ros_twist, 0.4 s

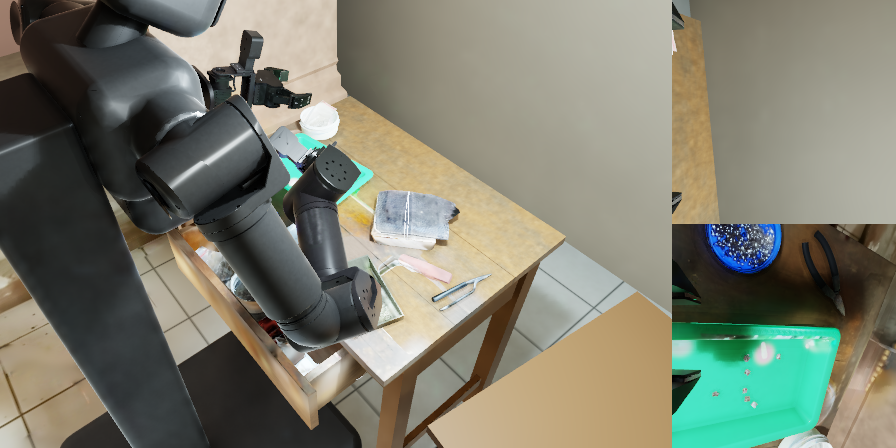R 347 56 85, 20 60 -77, 93 14 34, 51. L 466 220 228, 96 -15 -25, -16 -99 0, 107. Camera -188 -701 920, 44 54 -72, 77 -63 0

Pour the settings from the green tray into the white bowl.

right_twist: {linear: {x: 0.022, y: 0.036, z: -0.082}, angular: {x: 0.01, y: 0.02, z: 0.03}}
right_gripper: {position: 0.050}
left_twist: {linear: {x: 0.000, y: 0.000, z: 0.000}, angular: {x: 0.00, y: 0.00, z: 0.00}}
left_gripper: {position: 0.107}
